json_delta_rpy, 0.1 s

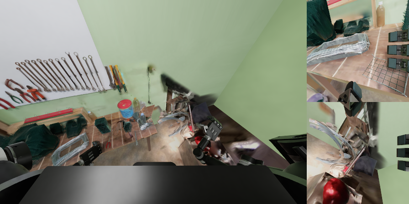R 524 -481 235, 61 19 -77, -19 98 9, 114, tips -112 -40 144, -161 -173 131, -137 -196 131, -110 -214 122. L 301 645 40, 14 88 -45, 99 -10 12, 92, tips -112 51 140, -140 150 135, -118 175 136, -92 193 128. Base. Camera 40 2 991, 73 1 -68, 0 -100 -1

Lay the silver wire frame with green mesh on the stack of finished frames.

{"left": {"position": {"x": -3.8, "y": -1.1, "z": -0.2}}}
